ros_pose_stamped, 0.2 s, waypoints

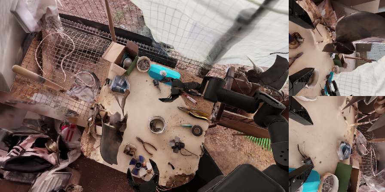R 555 -72 73, 48 67 -57, 82 -57 3, 108. L 264 232 191, 96 -12 -26, -12 -99 0, 108. Camera 344 137 1088, 21 -11 -97, -50 -86 -1
right_pose: {position: {x: 0.5551, y: -0.0715, z: 0.0734}, orientation: {x: -0.780, y: -0.418, z: -0.417, w: 0.206}}
right_gripper: {position: 0.1078}
left_pose: {position: {x: 0.2640, y: 0.2323, z: 0.1912}, orientation: {x: 0.793, y: -0.050, z: 0.606, w: 0.036}}
left_gripper: {position: 0.1080}

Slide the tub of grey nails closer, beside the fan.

right_pose: {position: {x: 0.5858, y: -0.0757, z: 0.0825}, orientation: {x: -0.809, y: -0.350, z: -0.439, w: 0.175}}
right_gripper: {position: 0.1080}
